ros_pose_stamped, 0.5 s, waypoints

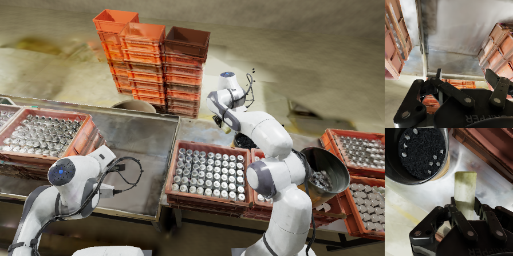R 679 -191 255, -7 -9 -99, -44 89 -5, 40. L 348 359 362, 49 0 -87, 1 100 1, 88. Camera -42 33 1126, 62 -3 -78, -2 -100 3
right_pose: {position: {x: 0.6789, y: -0.1906, z: 0.2547}, orientation: {x: 0.226, y: -0.972, z: 0.038, w: 0.045}}
right_gripper: {position: 0.0401}
left_pose: {position: {x: 0.3476, y: 0.3590, z: 0.3616}, orientation: {x: 0.004, y: 0.968, z: 0.003, w: 0.252}}
left_gripper: {position: 0.0878}

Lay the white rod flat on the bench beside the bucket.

right_pose: {position: {x: 0.7205, y: -0.1114, z: 0.2047}, orientation: {x: 0.350, y: -0.935, z: 0.029, w: 0.048}}
right_gripper: {position: 0.0003}
